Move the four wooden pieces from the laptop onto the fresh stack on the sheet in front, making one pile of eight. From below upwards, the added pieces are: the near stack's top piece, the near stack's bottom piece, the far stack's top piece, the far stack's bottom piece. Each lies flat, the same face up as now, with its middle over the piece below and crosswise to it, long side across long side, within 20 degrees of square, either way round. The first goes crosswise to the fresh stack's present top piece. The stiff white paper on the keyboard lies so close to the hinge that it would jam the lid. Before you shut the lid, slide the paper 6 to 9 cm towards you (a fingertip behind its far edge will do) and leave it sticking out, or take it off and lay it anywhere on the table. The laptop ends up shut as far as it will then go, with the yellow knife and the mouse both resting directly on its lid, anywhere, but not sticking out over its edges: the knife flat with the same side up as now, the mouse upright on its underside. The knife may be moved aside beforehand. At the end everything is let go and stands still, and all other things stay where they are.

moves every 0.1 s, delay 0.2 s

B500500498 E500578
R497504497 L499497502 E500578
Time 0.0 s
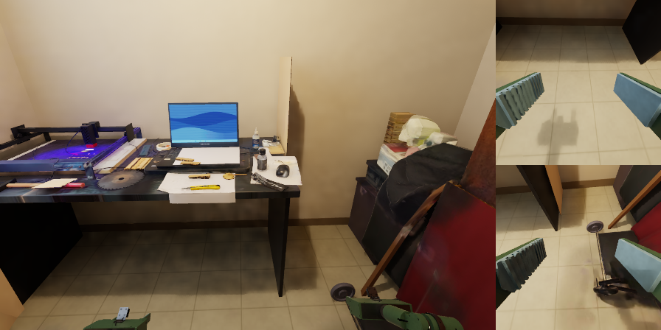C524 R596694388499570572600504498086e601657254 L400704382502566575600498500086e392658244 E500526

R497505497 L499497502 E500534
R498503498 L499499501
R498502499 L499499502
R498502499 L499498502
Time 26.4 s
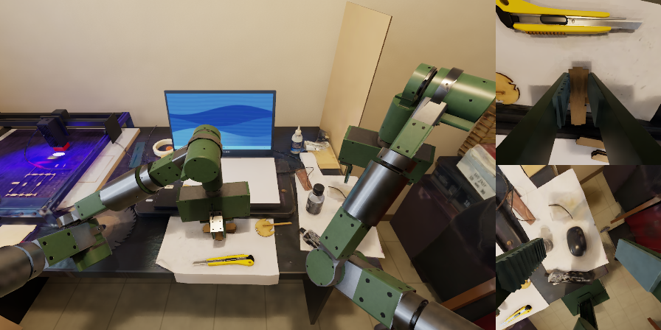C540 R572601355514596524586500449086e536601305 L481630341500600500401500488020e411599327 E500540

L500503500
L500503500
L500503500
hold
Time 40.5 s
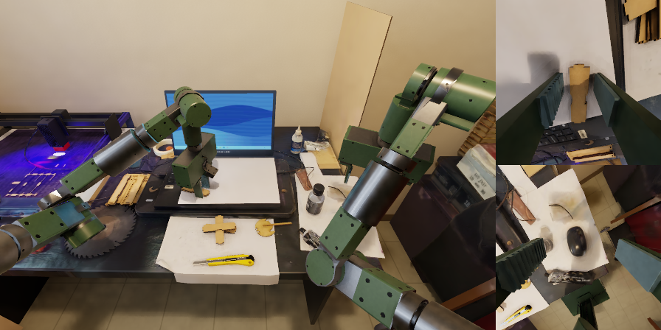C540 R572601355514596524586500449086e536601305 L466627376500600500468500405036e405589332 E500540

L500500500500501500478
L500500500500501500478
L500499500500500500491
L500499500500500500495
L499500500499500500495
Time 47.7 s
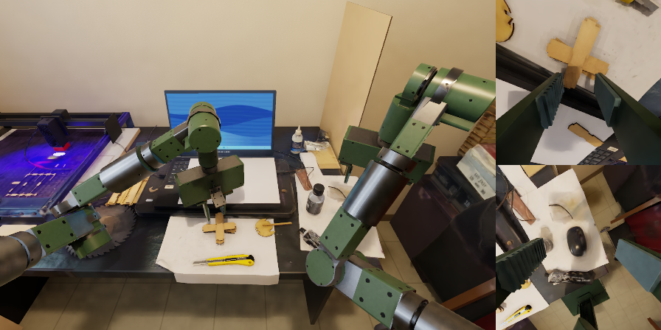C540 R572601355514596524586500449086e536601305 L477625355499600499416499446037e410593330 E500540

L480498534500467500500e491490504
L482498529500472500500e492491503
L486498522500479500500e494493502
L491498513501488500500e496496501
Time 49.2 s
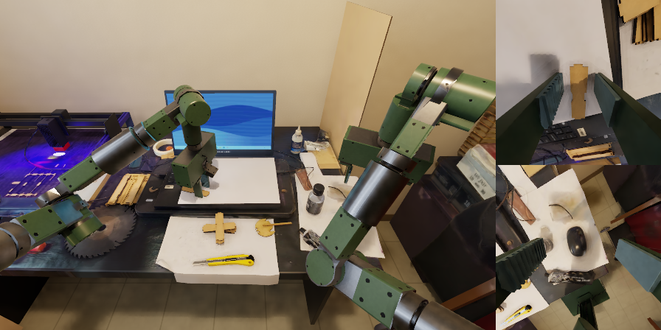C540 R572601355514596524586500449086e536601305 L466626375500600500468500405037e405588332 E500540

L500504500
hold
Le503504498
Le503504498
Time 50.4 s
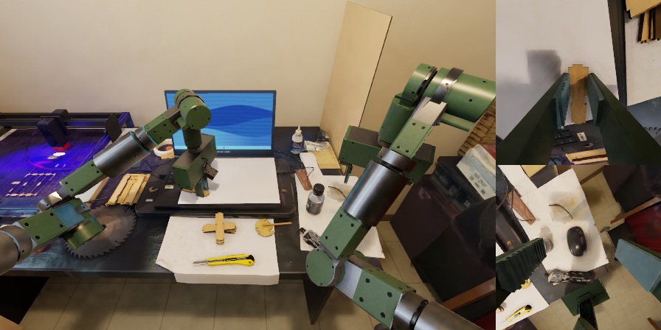C540 R572601355514596524586500449086e536601305 L465628376500600500469500405020e405590331 E500540

L500499500500500500495
L500494500500500500505
L500488500
L500491500
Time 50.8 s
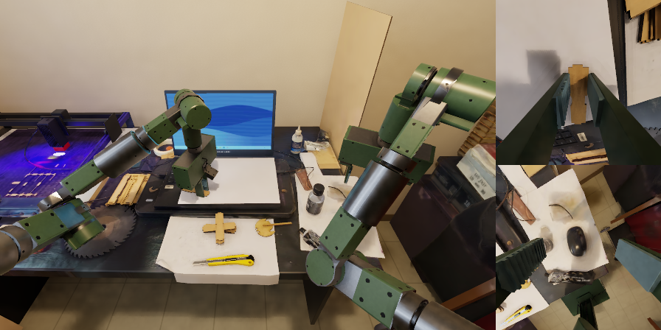C540 R572601355514596524586500449086e536601305 L465628375499600500469500405020e405590331 E500540

L500496500
hold
hold
L501500498500499500500e500500500
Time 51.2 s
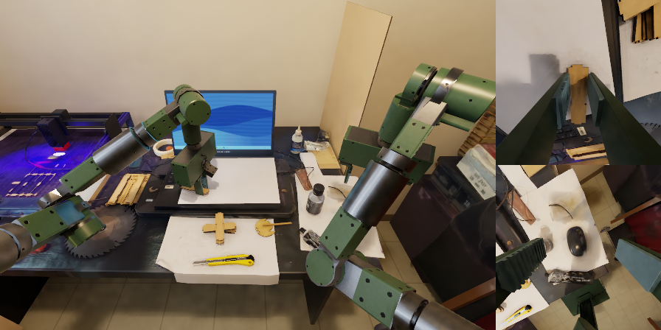C540 R572601355514596524586500449086e536601305 L465625375499600500468500405020e406589332 E500540

L503500494500496500500e500502499
L507500488500493500500e500503499
L510501482500491500500e500505498
L511501477500490500500e500506498
L511502473500489500500e500507497
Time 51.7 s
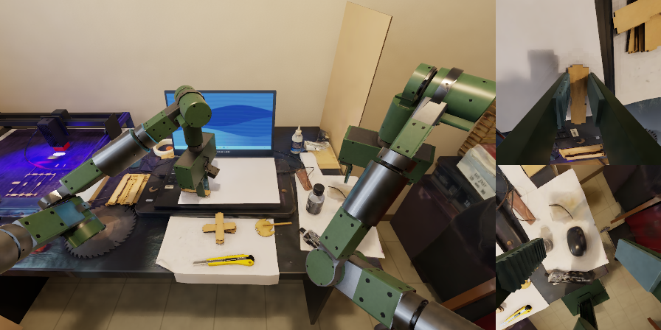C540 R572601355514596524586500449086e536601305 L467625372500600500476500403020e406589332 E500540

L511502471500488500500e500508497
L510502470500488500500e500508497
L509502471500488500500e500507497
L507502473500489500500e500507497
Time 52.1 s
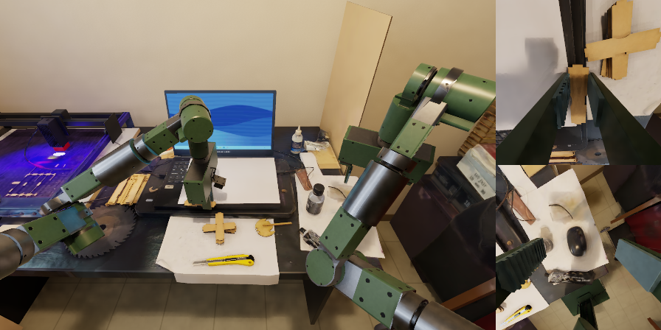C540 R572601355514596524586500449086e536601305 L472626361499600500495500400020e406592330 E500540

L505502477500491500500e500506497
L504501482499494500500e500504498
L502501489499497500500e500502499
L500500496e499501499
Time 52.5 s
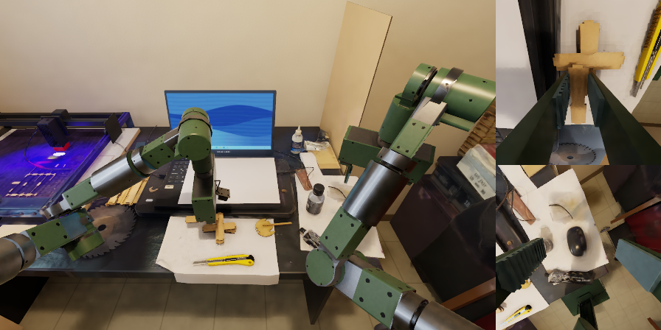C540 R572601355514596524586500449086e536601305 L475626350499600500510500401020e407595329 E500540

hold
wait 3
L506501501
L512502502
L514501502
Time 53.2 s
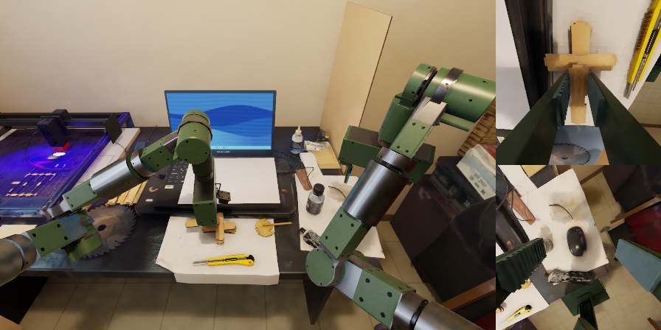C540 R572601355514596524586500449086e536601305 L476627348499600499512500401020e407595329 E500540

L514501502
L510501501
L509501501
L510502502e512505497
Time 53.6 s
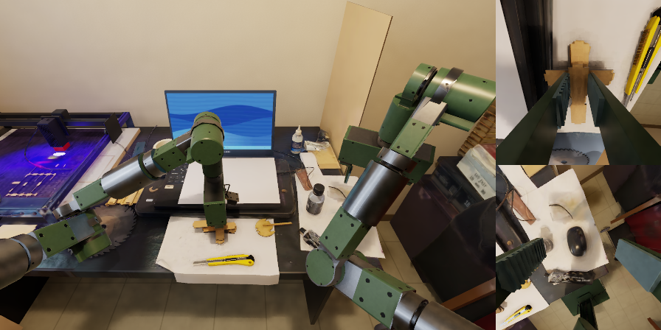C540 R572601355514596524586500449086e536601305 L480628349499600499512499401020e411595329 E500540

L511503502e513506496
L511503501
L508501501
L503501500
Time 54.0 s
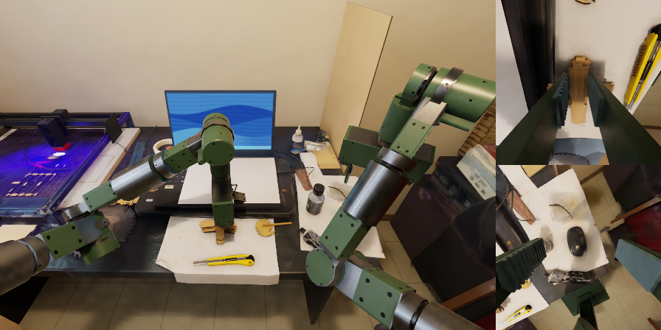C540 R572601355514596524586500449086e536601305 L485629349499600499512499401020e416596329 E500540

L500502500
L500502500
L500503500e502507496
L500503500e503507496
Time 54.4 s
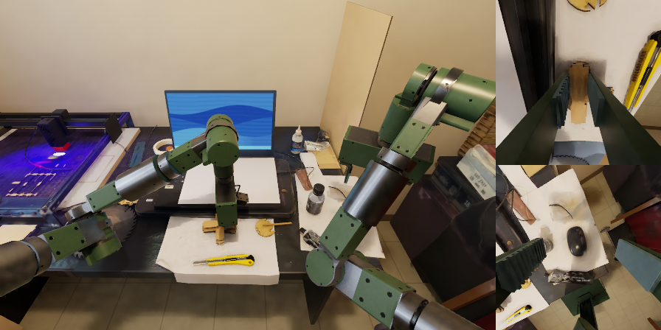C540 R572601355514596524586500449086e536601305 L486630350499600499512499401020e417596328 E500540

L501503500
hold
hold
L500500500500500500517
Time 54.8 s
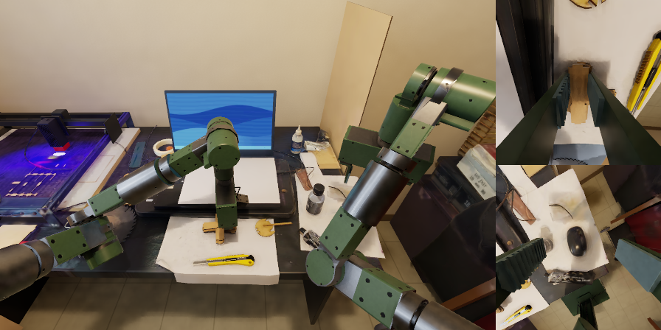C540 R572601355514596524586500449086e536601305 L486631350499600499512500401020e418598327 E500540

L500500500500500500517
L500500500500500500506
hold
hold
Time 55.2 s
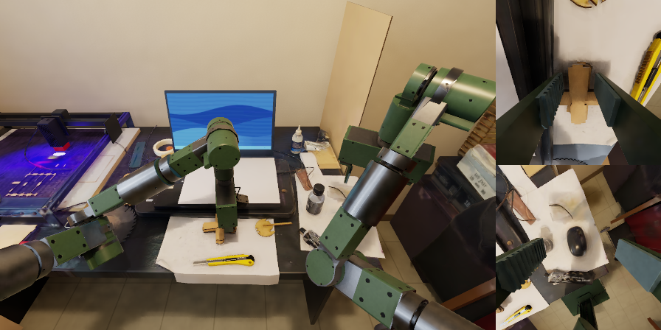C540 R572601355514596524586500449086e536601305 L486631350499600499512499401037e418598327 E500540

hold
L500493500
L500487500
L500485500
L500485500
L500489500
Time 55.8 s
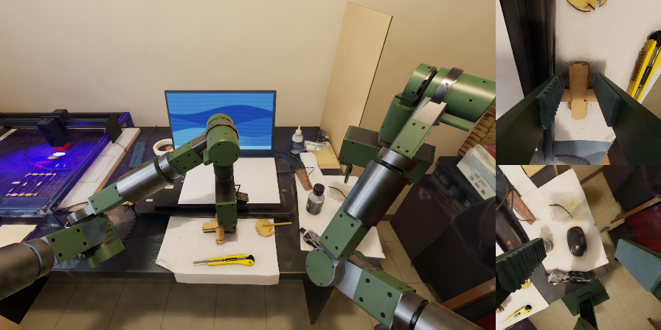C540 R572601355514596524586500449086e536601305 L486629350499600499512499401037e418597328 E500540

L501495500
hold
hold
hold
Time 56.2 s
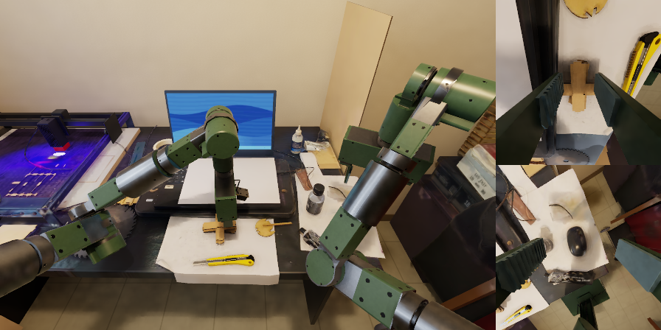C540 R572601355514596524586500449086e536601305 L486625350499600499512499401037e419595329 E500540

hold
L502499508502500499500e499498501
L509500531507500497500e501494502
L514499560512500496500e504488504
L512496584518501496500e506484505
L505491598522502499500e506482506
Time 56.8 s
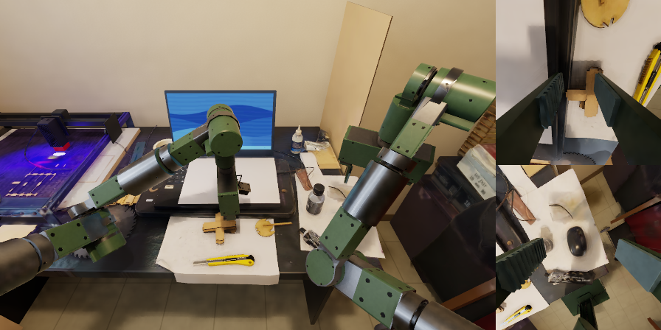C540 R572601355514596524586500449086e536601305 L489626359502600506512506401037e419593329 E500540

L495485600524503502500e507480506
L489481591523505505500e506482505
L486482571518505507500e505485504
L490487542511503505500e504490502
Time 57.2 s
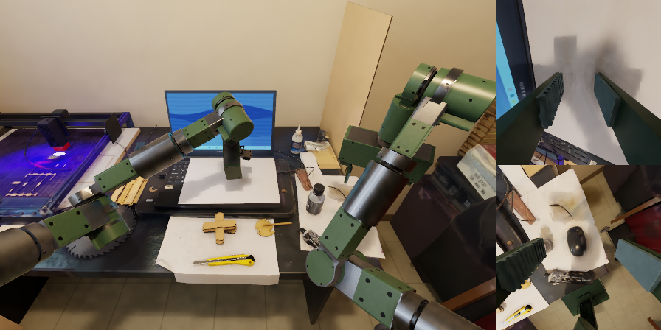C540 R572601355514596524586500449086e536601305 L489622399503593537507537407037e422586331 E500540

L496493516504501502500e501496501
L498499503
hold
hold
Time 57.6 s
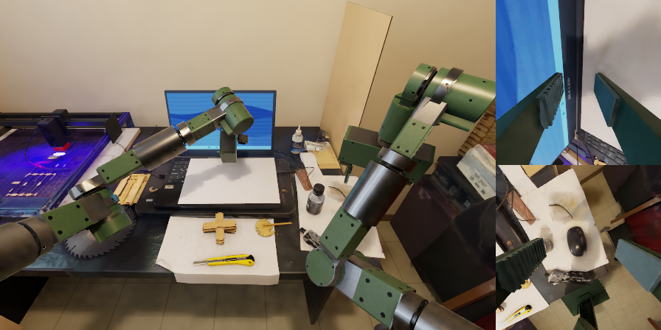C540 R572601355514596524586500449086e536601305 L486618414500587549501549413037e423583332 E500540

hold
L500504503500500500463
L500509507500500500463
L500511508500500500480e509511495
L500511507e510512494
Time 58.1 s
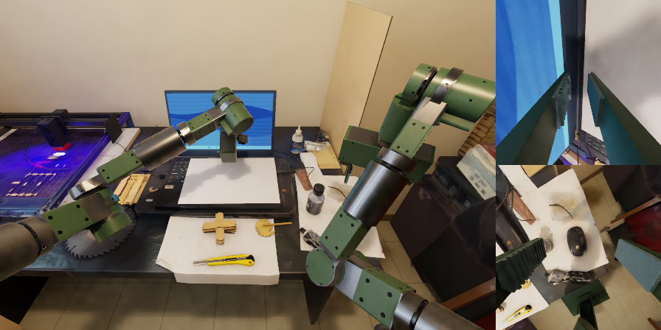C540 R572601355514596524586500449086e536601305 L486618415500587549501549413021e423583332 E500540

L501514506
L500512508
L500512508
L500508505
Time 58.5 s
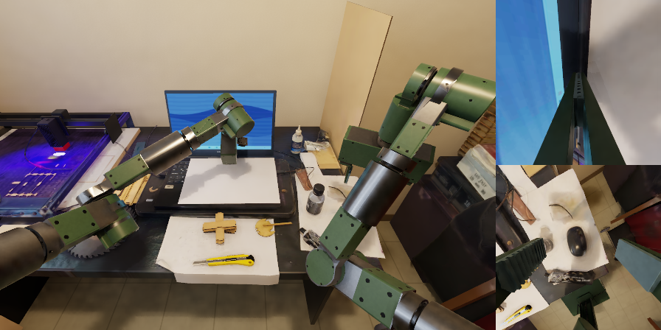C540 R572601355514596524586500449086e536601305 L486623419500587549501549413000e426586331 E500540

L500505502
L500504500e504507496
L500505500e504508496
L501506499
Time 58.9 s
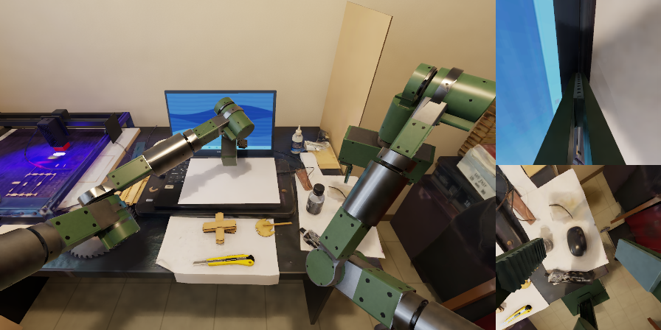C540 R572601355514596524586500449086e536601305 L486627421500587550501550413000e427586330 E500540

L501504498
L500503497
L500503497
L500503496
